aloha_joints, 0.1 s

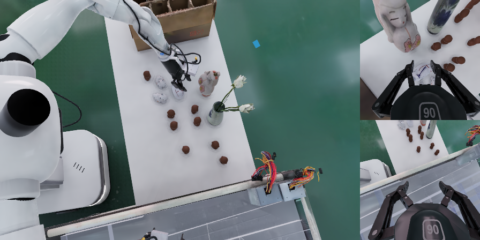R joints 136 -8 -88 73 -65 -93 12, 342 -353 339, 27 44 -85, 94 -32 13, 95. L joints -104 41 106 -67 81 38 -76, 509 256 115, 34 -26 -91, -50 -87 6, 54. Camera 404 -215 1333, 4 24 -97, 99 -15 0
[-1.821, 0.708, 1.847, -1.166, 1.415, 0.659, -1.324, 0.55, 2.376, -0.135, -1.541, 1.281, -1.134, -1.631, 0.217, 0.97]

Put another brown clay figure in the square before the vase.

[-1.844, 0.667, 1.852, -1.150, 1.399, 0.705, -1.324, 0.56, 2.376, -0.135, -1.541, 1.281, -1.134, -1.631, 0.217, 0.96]
